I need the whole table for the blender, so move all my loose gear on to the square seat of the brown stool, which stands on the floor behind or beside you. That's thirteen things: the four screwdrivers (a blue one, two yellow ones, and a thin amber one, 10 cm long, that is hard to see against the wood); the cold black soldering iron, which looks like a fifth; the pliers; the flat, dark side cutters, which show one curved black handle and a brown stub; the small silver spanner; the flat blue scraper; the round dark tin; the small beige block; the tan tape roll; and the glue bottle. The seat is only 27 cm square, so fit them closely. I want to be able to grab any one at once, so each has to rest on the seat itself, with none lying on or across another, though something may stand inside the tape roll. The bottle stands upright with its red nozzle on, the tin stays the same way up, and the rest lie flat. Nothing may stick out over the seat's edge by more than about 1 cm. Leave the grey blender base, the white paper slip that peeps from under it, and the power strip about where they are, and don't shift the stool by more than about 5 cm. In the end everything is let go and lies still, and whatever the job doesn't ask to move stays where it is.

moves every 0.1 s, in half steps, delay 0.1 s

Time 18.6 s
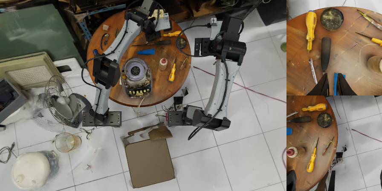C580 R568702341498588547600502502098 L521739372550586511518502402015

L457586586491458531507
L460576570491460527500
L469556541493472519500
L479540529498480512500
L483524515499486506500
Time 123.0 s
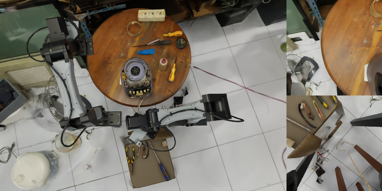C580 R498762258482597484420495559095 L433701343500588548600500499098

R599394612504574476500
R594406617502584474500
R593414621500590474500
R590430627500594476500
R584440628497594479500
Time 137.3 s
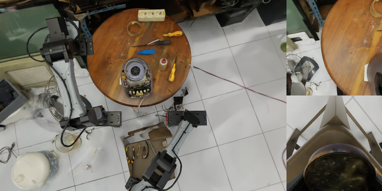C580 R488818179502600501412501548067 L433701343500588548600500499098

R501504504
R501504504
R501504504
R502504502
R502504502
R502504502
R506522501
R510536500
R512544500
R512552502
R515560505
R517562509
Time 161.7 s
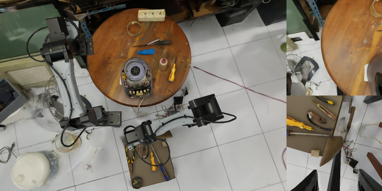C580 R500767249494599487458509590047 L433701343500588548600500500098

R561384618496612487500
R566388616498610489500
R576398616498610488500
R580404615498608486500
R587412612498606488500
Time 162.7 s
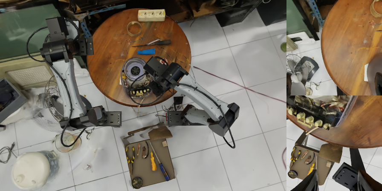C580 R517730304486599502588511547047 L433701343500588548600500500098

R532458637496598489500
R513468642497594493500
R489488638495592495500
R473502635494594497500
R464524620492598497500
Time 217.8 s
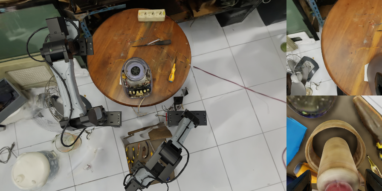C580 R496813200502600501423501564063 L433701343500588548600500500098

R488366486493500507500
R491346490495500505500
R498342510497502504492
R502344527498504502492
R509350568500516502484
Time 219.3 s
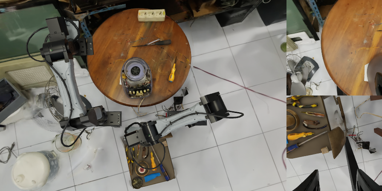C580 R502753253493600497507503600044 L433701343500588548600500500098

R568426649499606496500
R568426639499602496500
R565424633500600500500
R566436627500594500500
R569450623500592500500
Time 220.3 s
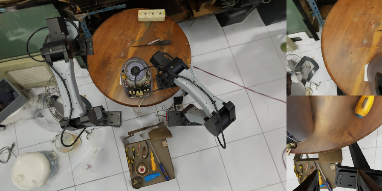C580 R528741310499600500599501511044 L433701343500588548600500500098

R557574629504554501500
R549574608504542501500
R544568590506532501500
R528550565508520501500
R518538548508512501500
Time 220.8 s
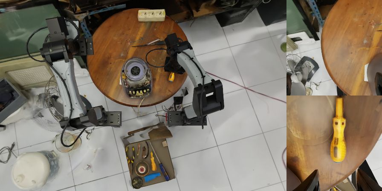C580 R539757330500600496597499477044 L433701343500588548600500500098

R511518528508506501500
R507506517508504501500
R506498511506502501500
R507496507
R507496505
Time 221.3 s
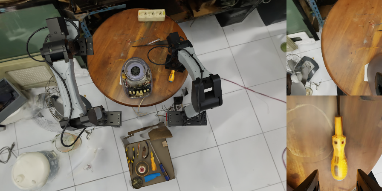C580 R540761334500600498596500473044 L433701343500588548600500500098

R507496505
R506496503
R504496503
R502496500
R502496500
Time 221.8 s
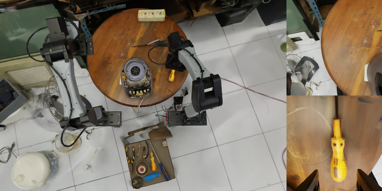C580 R540761335499600499596500472044 L433701343500588548600500500098

R500496500
R500496500
R500496500
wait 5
R500508500
R500518500
R502530502
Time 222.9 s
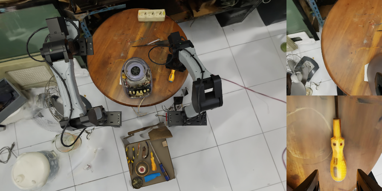C580 R540761335499600499596501473044 L433701343500588548600500500098

R503540505
R501544508500498500500
R501544508
R498542510
R499538508
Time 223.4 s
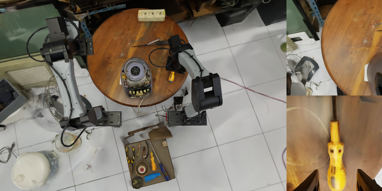C580 R541767334499600500596501473044 L433701343500588548600500500098

R499530508
R499528506
R499528504
R500530502
R500530502
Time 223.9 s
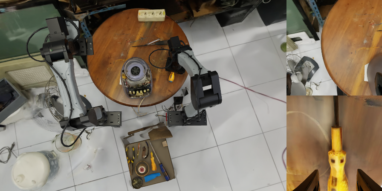C580 R541770335499600501596501474044 L433701343500588548600500500098

R500526502
R500522502
R500516500
R500514500
R500514500
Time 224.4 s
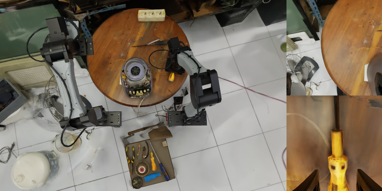C580 R541772335499600501596502474044 L433701343500588548600500500098

R500514498
R500512498
R500506500
hold
hold
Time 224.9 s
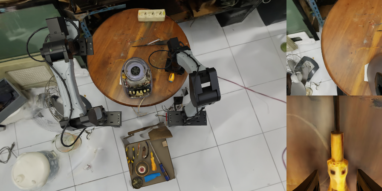C580 R541774335499600499596501474044 L433701343500588548600500500098

hold
hold
R500500500500500500464
R500500500500500500464
R500500500500500500482
R502500500500500500485
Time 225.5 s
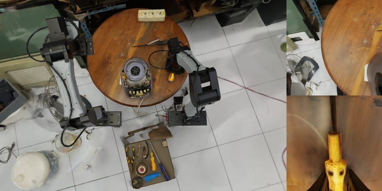C580 R541774335499600499596501474024 L433701343500588548600500500098

R500500500500500500485
R500500500500500500485
R500494500
R500488502
R500476502504500501490
R499464504
R496442497508496501490
R491420492513492504490
R482390473519480505490
R476372451521468506490
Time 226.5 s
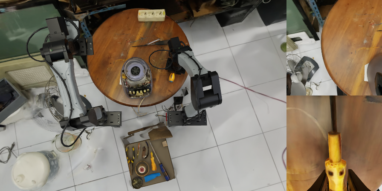C580 R541769334498600502597502475024 L433701343500588548600500500098

R466358425521454506490
R463354407520446503490
R459358392518438503490
R459364384514432502490
R453382379510422502490
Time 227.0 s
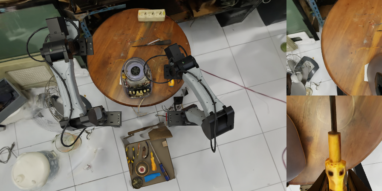C580 R532742320490598517599509507024 L433701343500588548600500500098

R450394376506416499490
R444426373503410496490
R442450375499408494490
R446488375497406491490
R445512377498406489490
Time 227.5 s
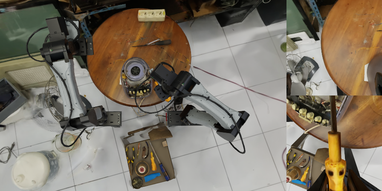C580 R519726296481598511577508564024 L433701343500588548600500500098

R449544378500404488490
R451574378500404486490
R461596382502406486490
R458602386503406492490
R467606385504406499490
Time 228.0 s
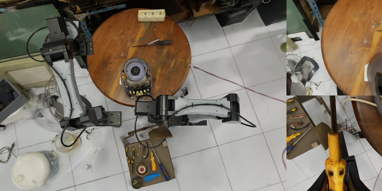C580 R511740270494600499520503598024 L433701343500588548600500500098

R470608386502404502490
R481610385501402504490
R487612384499402506490
R499614384497398508490
R507616384494396509490
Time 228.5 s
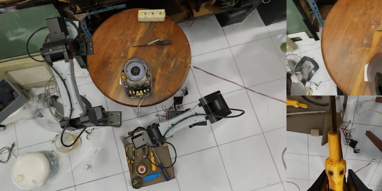C580 R513765248504600500455501589024 L433701343500588548600500500098

R517616385492396511490
R523616384490394511490
R535618388490394511490
R540618391488394510490
R547616400486396510490
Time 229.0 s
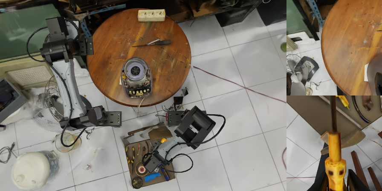C580 R523791229506600505408504539024 L433701343500588548600500500098

R550614405485400508490
R544598418485414508490
R538584429485428508490
R518556440485450508490
R507538448485466506490
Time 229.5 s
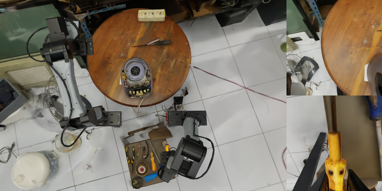C580 R536813219504600507402506483024 L433701343500588548600500500098

R497518459487480506490
R495508469491488505490
R497500479493492503490
R498500486498494502490
R502500490
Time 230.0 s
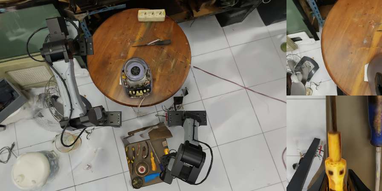C580 R536817214502600502404502473024 L433701343500588548600500500098

R502500490
R501500494
hold
hold
R501500504
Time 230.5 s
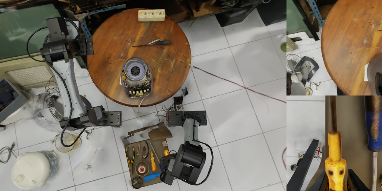C580 R536817212502600501404502471024 L433701343500588548600500500098

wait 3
R501518504
R501532504
R500534502
R497530493
R493522483491502503490
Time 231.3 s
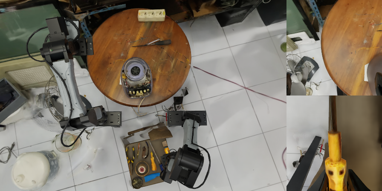C580 R537821216503600505404505471024 L433701343500588548600500500098

R493518481491502505490
R494518485491502503490
R494516487493502503490
R494514487493502503490
R494512487493502503490
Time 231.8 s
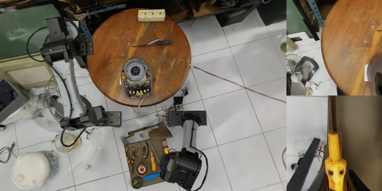C580 R537825215503600504404504471024 L433701343500588548600500500098

R496512489493502503490
R495512491
R495510491
R496506489
R496502489
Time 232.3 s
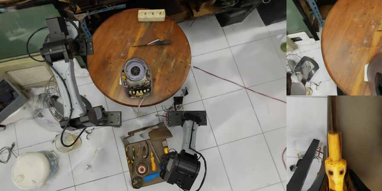C580 R537828215502600503404503471024 L433701343500588548600500500098

R495500491
R497500493
R497500493
R497500495
hold
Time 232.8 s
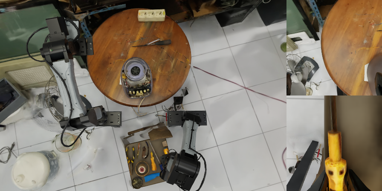C580 R536828214502600501404502471024 L433701343500588548600500500098

hold
hold
hold
hold
hold
hold
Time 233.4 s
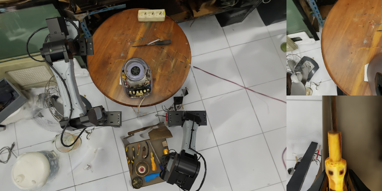C580 R536828213501600501404501471024 L433701343500588548600500500098

hold
hold
R500500500500500498514
R500500500500500498509
R500500500500500500507
hold
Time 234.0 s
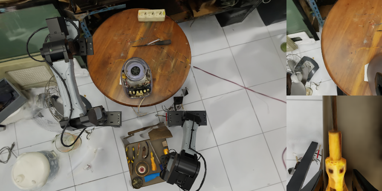C580 R536828213501600501404502471034 L433701343500588548600500500098

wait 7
R499494496
R497488491498500500500
R496478489
R494468485496500501500
R493448481493500503500
R491432478491498503500
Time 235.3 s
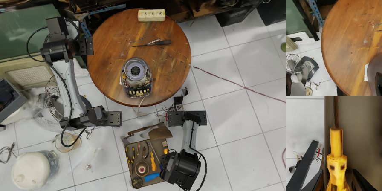C580 R536826213502600501404502471033 L433701343500588548600500500098

R485412491493504503500
R477400504496510501500
R455384537496526501512
R435374564498538500512
R429372596500550498507
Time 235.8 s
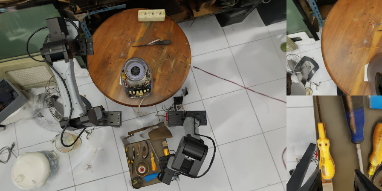C580 R530808212498600494402497479041 L433701343500588548600500500098

R433374608501554494500
R449382621503556492500
R462386630504556488500
R480388632504558487500
R488386632502558486500
